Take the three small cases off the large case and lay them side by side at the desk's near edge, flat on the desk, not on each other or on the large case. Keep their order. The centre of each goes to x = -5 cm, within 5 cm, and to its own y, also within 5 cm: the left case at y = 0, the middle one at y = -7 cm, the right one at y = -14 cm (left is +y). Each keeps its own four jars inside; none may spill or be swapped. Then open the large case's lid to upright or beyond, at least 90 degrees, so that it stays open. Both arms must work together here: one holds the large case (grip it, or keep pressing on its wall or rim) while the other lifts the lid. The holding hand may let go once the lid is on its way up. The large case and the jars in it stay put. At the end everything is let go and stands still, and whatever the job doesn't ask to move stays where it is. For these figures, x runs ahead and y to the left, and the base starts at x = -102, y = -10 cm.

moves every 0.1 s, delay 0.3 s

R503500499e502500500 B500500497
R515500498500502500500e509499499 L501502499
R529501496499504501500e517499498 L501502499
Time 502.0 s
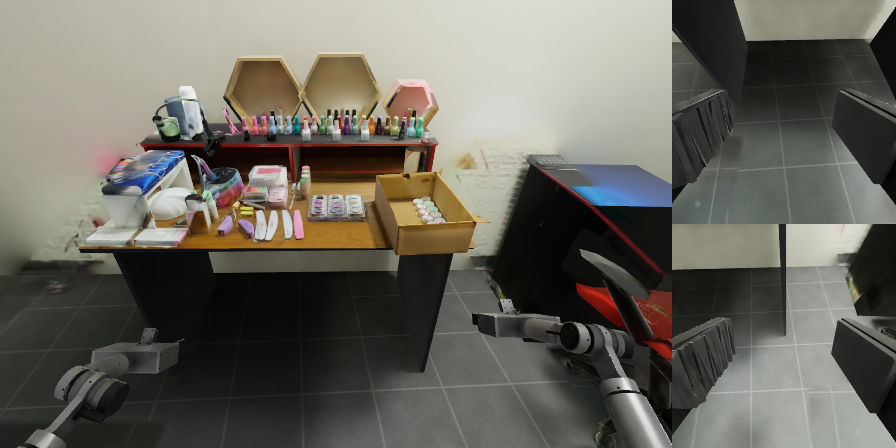C532 R597668395500569572600502499072e600626269 L385677385501567574600501498072e381629257 E500532

R543501494498505501500e525497497
R554499492498506501500e532495496
R564496489498507501500e540492493
R573492486498509501500e546489491
R580486484498509501500e551484490
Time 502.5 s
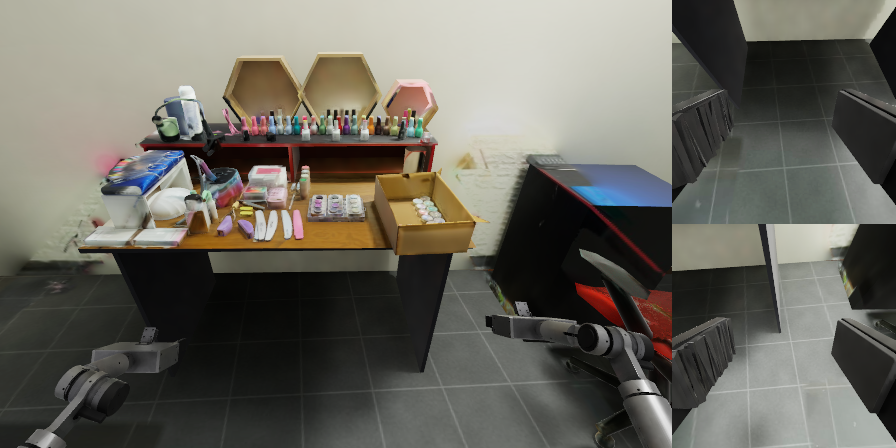C532 R609669393502570571600504493072e608625268 L385677385501567575600501498072e381629257 E500532

R583478483499509501500e555478488
R584468482500509501500e557471487
R583458481499508500500e558463487
R578448482500508500500e558455488
R569437485501506500500e556447488
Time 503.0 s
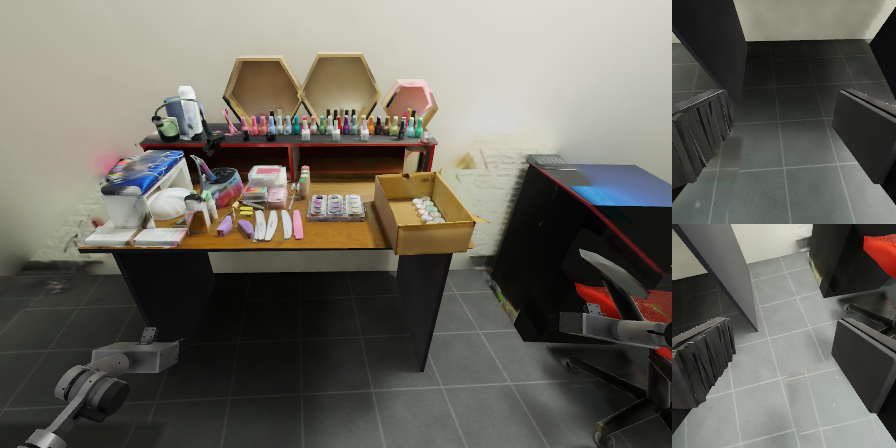C532 R648663385510573568597507477072e633617263 L385677385501567574600501498072e381629257 E500532

R558429487500504500500e552439491
R544423492500503500500e546432496
R527419498500501500500e539427500
R509417503499498500500e531422505
R491419507497496500500e521419511
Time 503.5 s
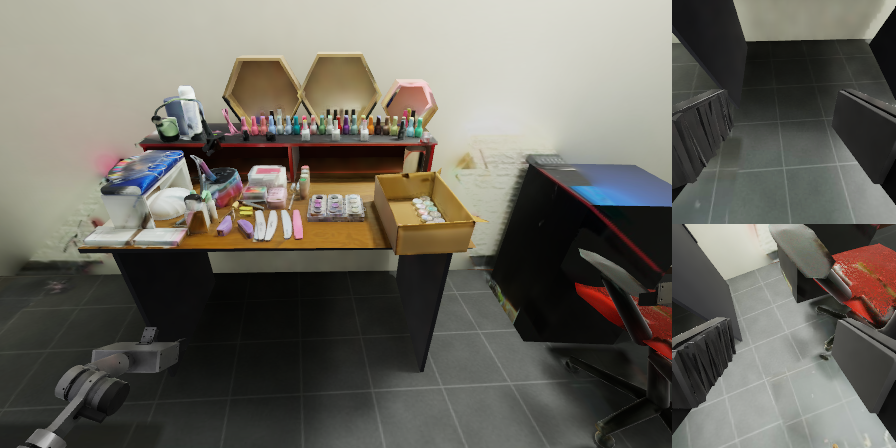C532 R683633376516574566593510466072e660591258 L385677385501567574600501498072e381629257 E500532

R472425511496495501500e512419518
R453433514495493502500e501421524
R437445514492491502500e492424530
R424457513490489502500e482429536
R412470510488489502500e474437540
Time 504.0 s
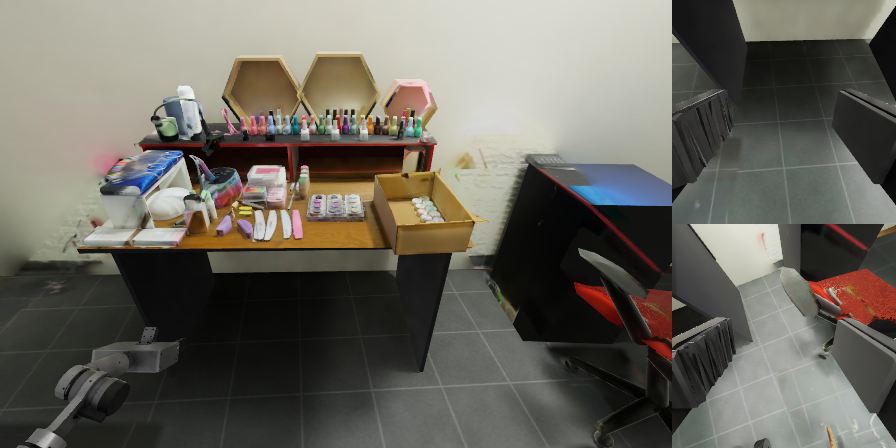C532 R680592379511577563594512469072e673551263 L385677385501567575600501498072e381629257 E500532

R404486503486489503500e467445543
R400497497484488503500e461454544
R400507489482488503500e457463546
R399517481481489503500e454473545
R404522474481490503500e453482543
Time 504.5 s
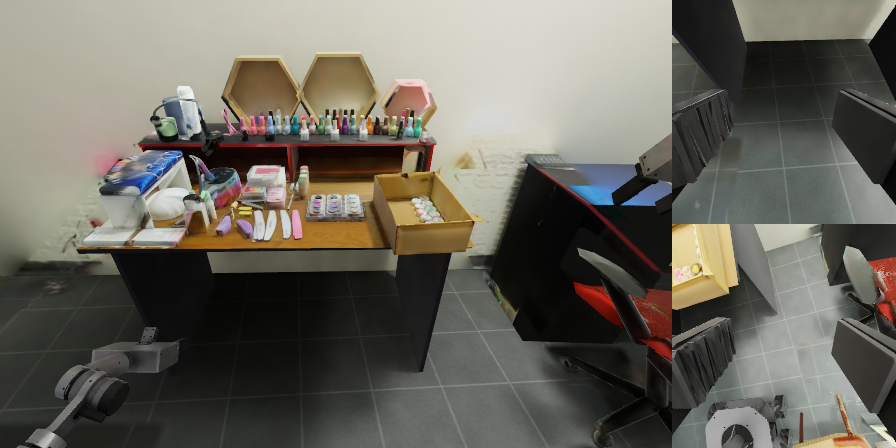C532 R636574384494589546598515484072e661518282 L385677385501567574600501498072e381629257 E500532

R411526467480490503500e453489540
R419527462480491503500e454495537
R428526460481493502500e457500532
R437524459482493501500e460504528
R446522460484494501500e465507524
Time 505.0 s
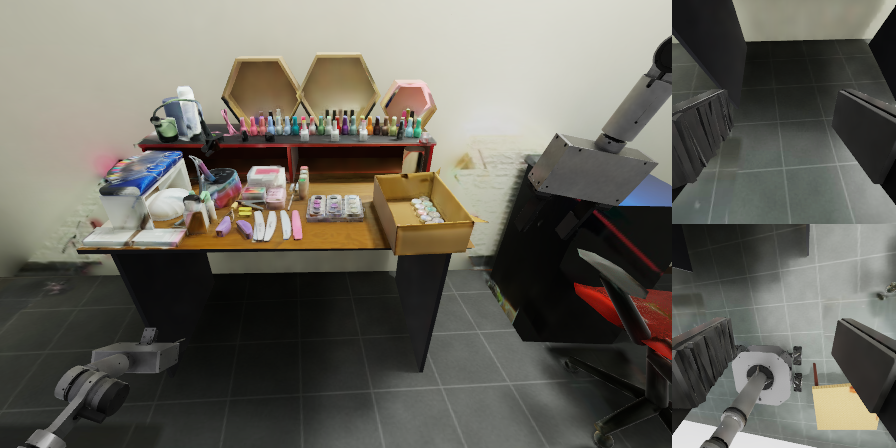C532 R586584372482598511598518495072e639506304 L385677385501567574600501498072e381629257 E500532

R456518464486495501500e471508519
R467513470489496501500e476507514
R476509478492497500500e483505510
R486506486495498500500e489504506
R493503494e496501502
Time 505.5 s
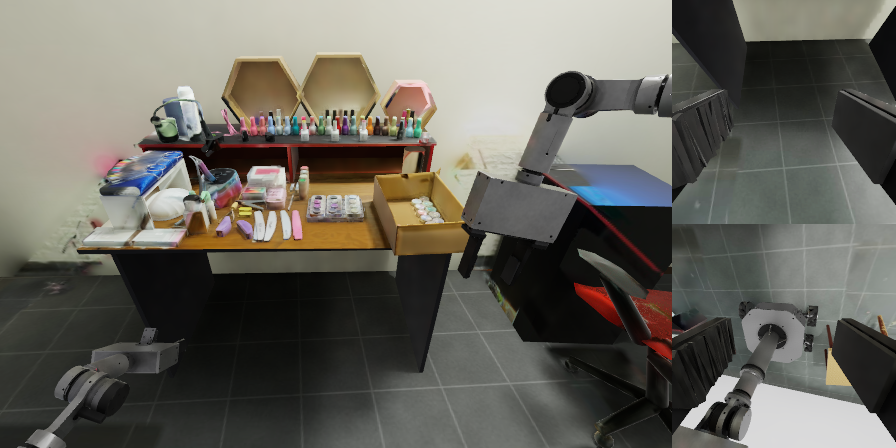C532 R558594353480596481598521498072e621508317 L385677385501567574600501498072e381629257 E500532

R498501497
R499500498
R498500498
R498500498
R498500497
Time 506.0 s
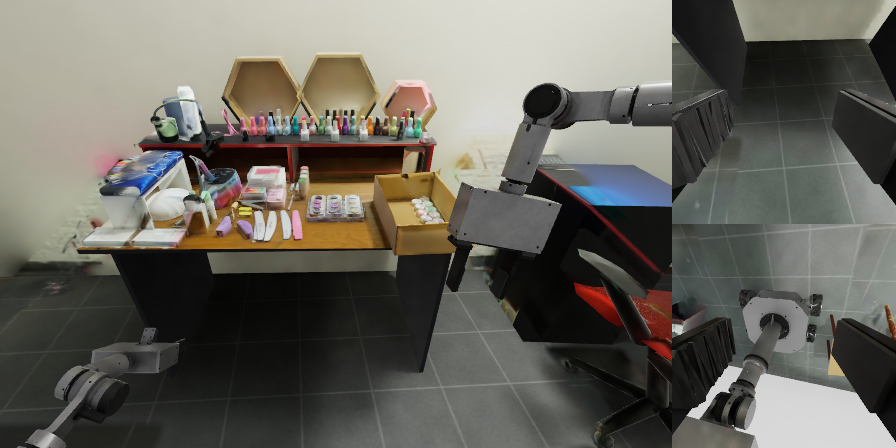C532 R553596349480595475598520499072e617509319 L385677385501567574600501498072e381629257 E500532

R498500497
R499500498
R499500498
R498500498
R498500498
R498500498
R498500498
R498500498
hold
L504499501e500500501
L514496505500504500500e501500506
L529491511500509500500e503500513
L544485517500512500500e505499521
L558479520500515500500e507498527
L570473520501519500500e509496532
L581467518502524501500e510494536
L589461513503527503500e512491541
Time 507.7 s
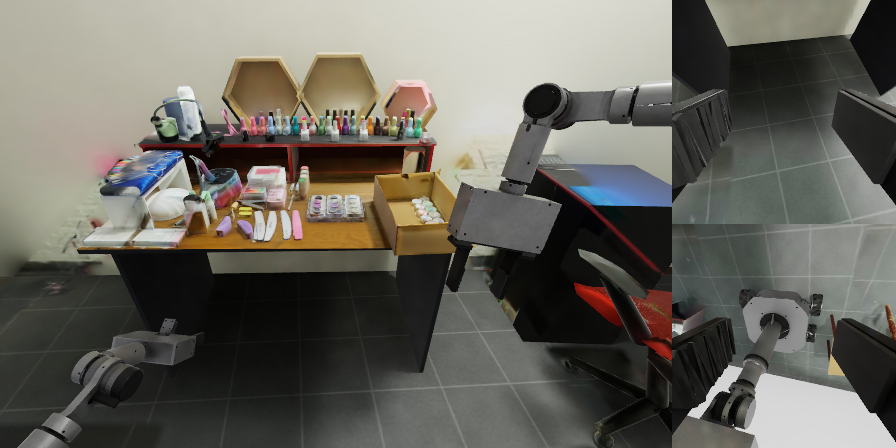C532 R553596349480595475598521499072e617509319 L400673390511567573599501484072e383628264 E500532

L594455507504530505500e514487544
L596450498505534506500e516483547
L596447488506537507500e517479548
L592446478508539510500e518474548
L585446469511540512500e519470547
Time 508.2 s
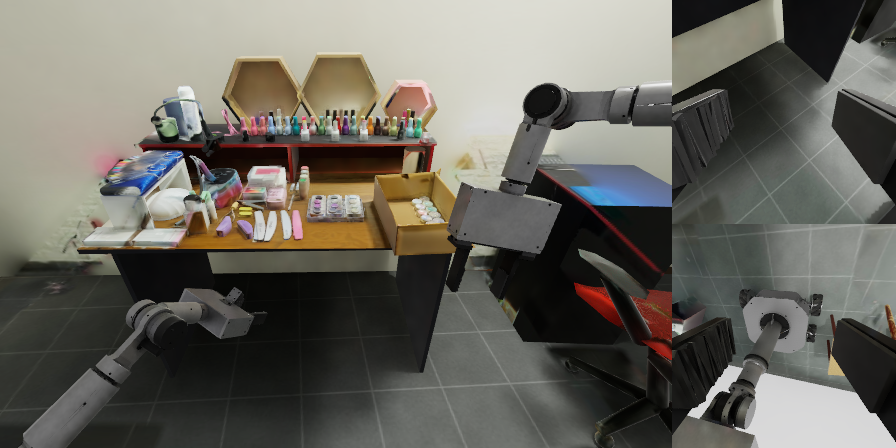C532 R553596349480595475598521499072e617509319 L445654395541567562579508439072e389623284 E500532

L575449460512542513500e519466545
L563454453513543514500e519461543
L550458449514543516500e520458540
L536464447514543517500e520454536
L523469449514542517500e519452532
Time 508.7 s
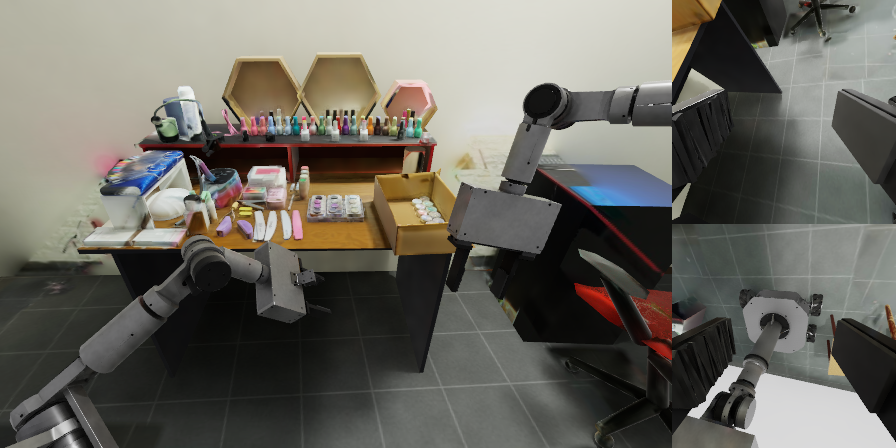C532 R553596349480595475598521499072e617509319 L490628377563571532511532406072e399608308 E500532

L510473452514540518500e518451527
L499477457513538519500e517451523
L490480463512537518500e515451518
L483481469511534518500e513453514
L478482475510531518500e512455511
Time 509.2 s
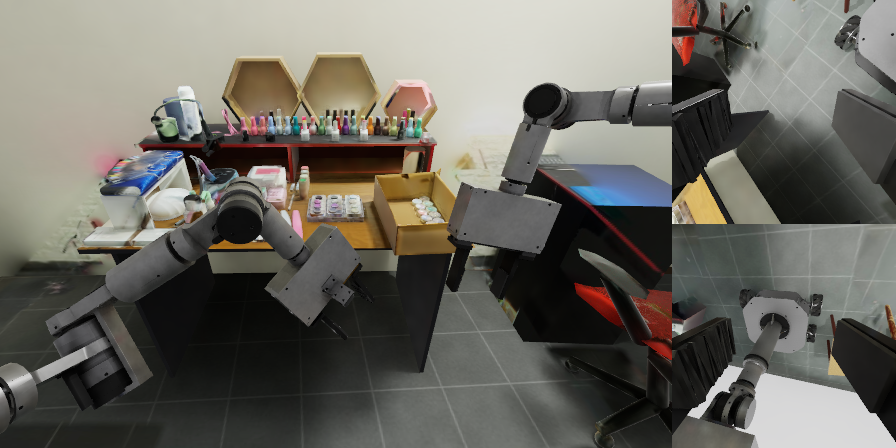C532 R553596349480595475598521499072e617509319 L503613349550587504431542441072e408584324 E500532

L477483480507528516500e510458507
L476484485506524515500e508462505
L476485489505520514500e507467502
L479486492503517512500e506472501
L483488495502513509500e504478500
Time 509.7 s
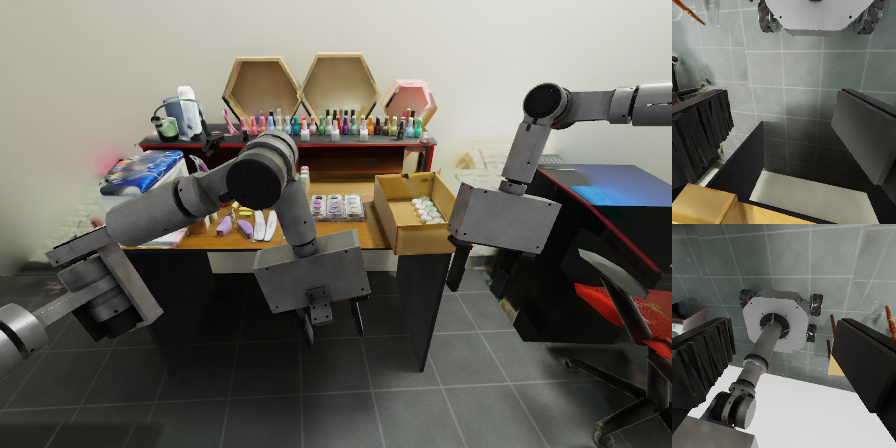C532 R553596349480595475598521499072e617509319 L492604334519598498402519499072e414561331 E500532

L487491497502509506500e502485500
L493495498501505504500e501491500
L498498499e501496500
hold
hold
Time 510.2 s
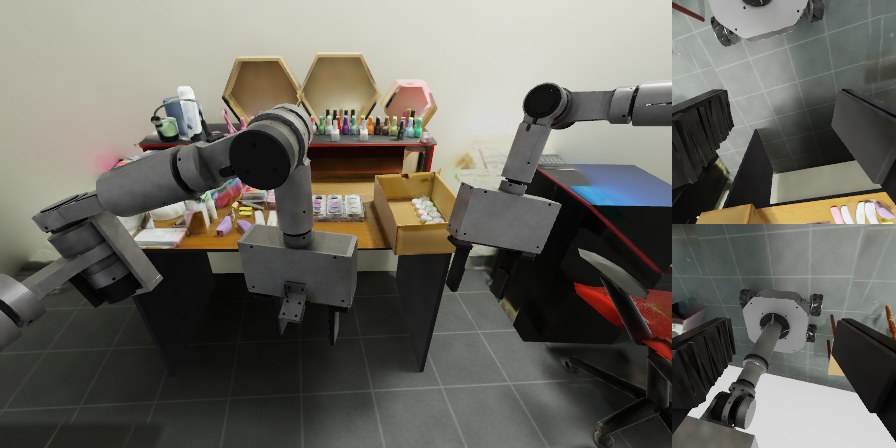C532 R553596349480595475598521499072e617509319 L483599330501600501403501524072e417549331 E500532

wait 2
B505498502
B509496504
B514494505
B516492505
B517492505
B517492505
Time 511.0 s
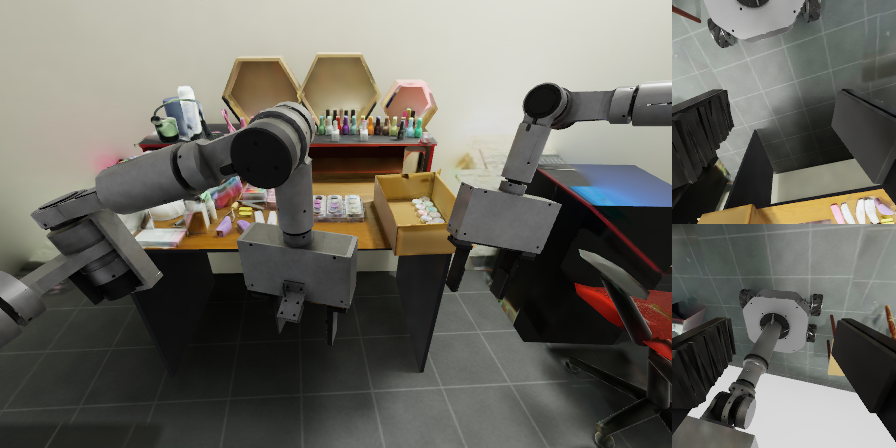C532 R553596349480595475598521499072e617509320 L483598331500600501403500525072e417548332 E500532

B518492505
B518492505
B518492505
B518493506
B517493506
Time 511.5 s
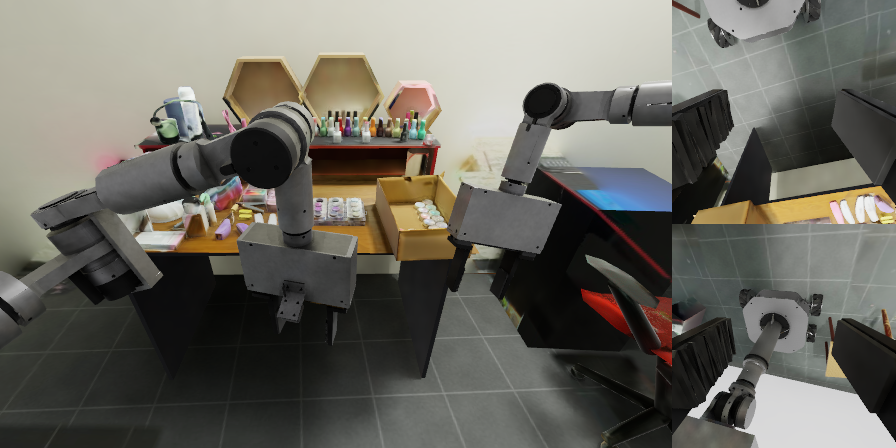C532 R560596350480595474598521500072e624509321 L489599331500600501403500524072e424549331 E500532

B517493506
B517492506
B517492505
B517492505
B518492505
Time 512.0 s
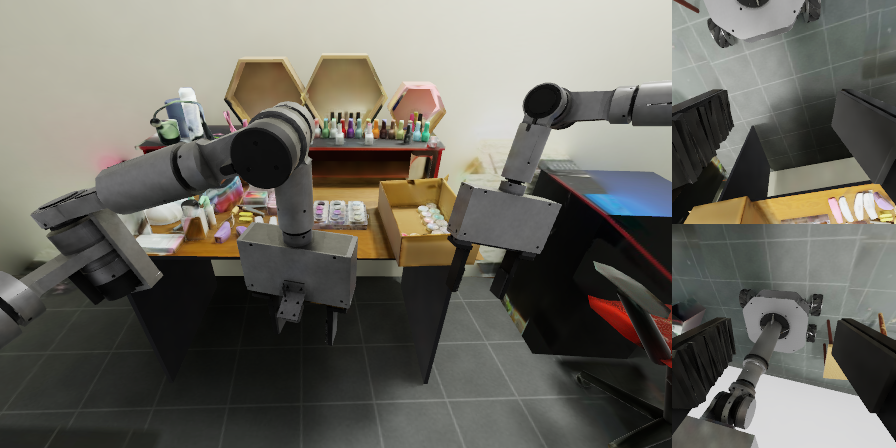C533 R560597346480595475598521499072e624510317 L489599328500600501403500525072e424549328 E500532

B518492505
B518492506
B518492506
B517492505
B517492505
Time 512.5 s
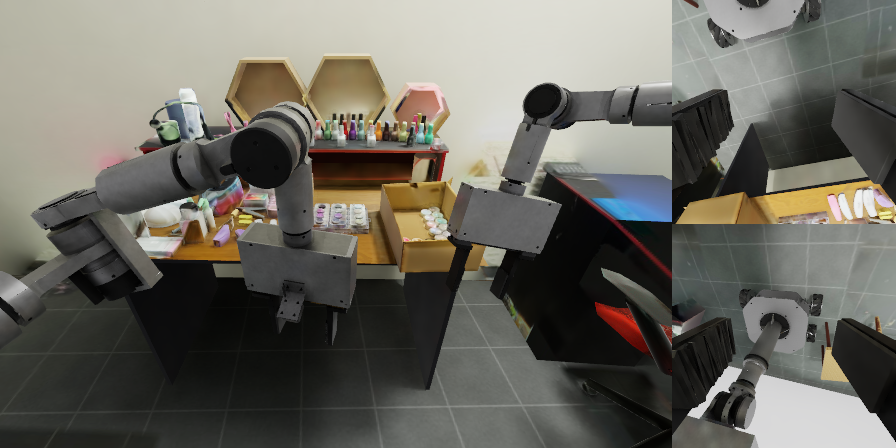C532 R557597352480595474598521500072e621510324 L487599333500600501403500524072e421549333 E500532

B517492505
B517493505
B517493506
B517493506
B518492506
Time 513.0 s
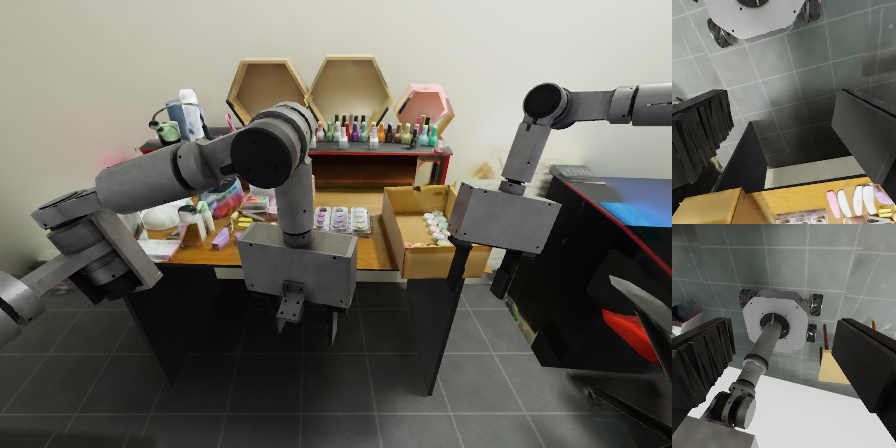C532 R563594347480595474598521500072e627507319 L492596328500600501403500524072e427546328 E500532

B518492505
B518492505
B518492505
B517492505
B517492506
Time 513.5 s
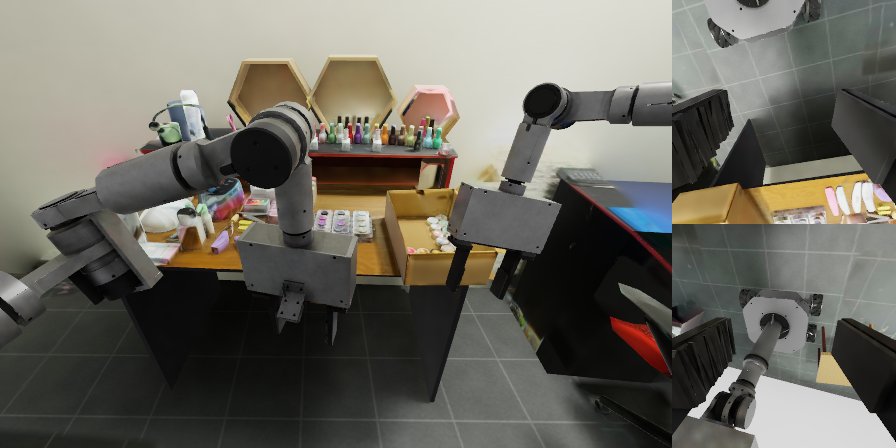C533 R559599350480595474598521501072e624511322 L489601330500600501403500523072e424551329 E500532

B517492506
B517492506
B517492505
B518492505
B518492505
